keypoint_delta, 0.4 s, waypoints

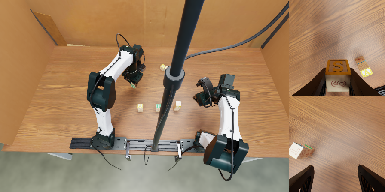R 292 771 427, -26 83 50, 89 1 46, 60. L -73 787 524, 2 100 -2, 86 -2 -52, 29. Camera 930, -1 87 49, 100 1 0

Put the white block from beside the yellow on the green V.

R500500500500500500500500500 L527483401476501530519498482
